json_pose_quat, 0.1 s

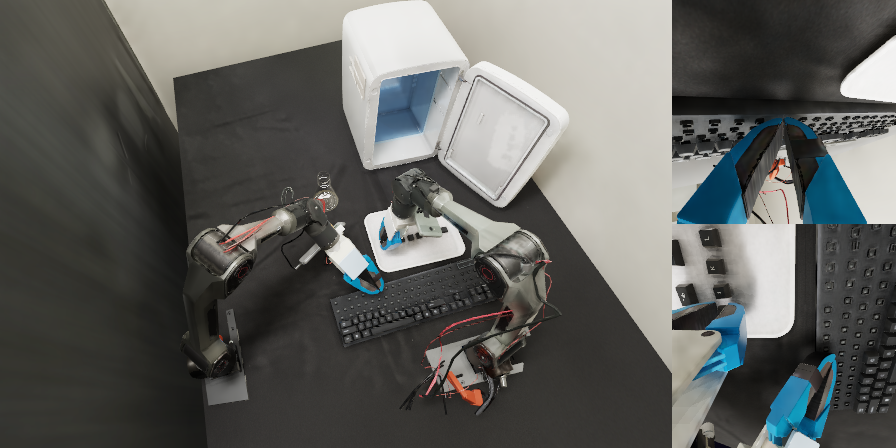R 314 -110 22, 1 1 -100, -99 -16 -1, 14. L 173 -76 31, -40 -56 -73, 64 -74 22, 0. Camera -135 26 955, 48 0 -88, -2 -100 -2
{"right": {"position": [0.314, -0.110, 0.022], "rotation": [0.005, -0.761, 0.649, 0.000], "gripper": 0.014}, "left": {"position": [0.173, -0.076, 0.031], "rotation": [0.218, 0.885, 0.287, -0.294], "gripper": 0.000}}

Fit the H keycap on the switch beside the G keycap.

{"right": {"position": [0.313, -0.111, 0.032], "rotation": [0.013, -0.761, 0.649, -0.003], "gripper": 0.009}, "left": {"position": [0.172, -0.072, 0.009], "rotation": [0.201, 0.890, 0.293, -0.287]}}
